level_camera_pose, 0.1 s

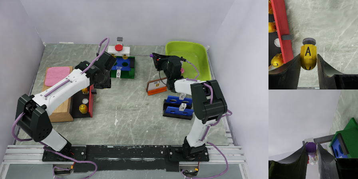R 145 766 679, -20 21 96, -1 98 -22, 16. L -123 774 480, 0 85 52, 100 -1 2, 30. Camera 946, 3 86 51, 100 -4 0
R536692420480521596499598478016 L469694370500585552600499502030

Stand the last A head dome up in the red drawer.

R536692420480521596499598478009 L465692366498594533600500506000
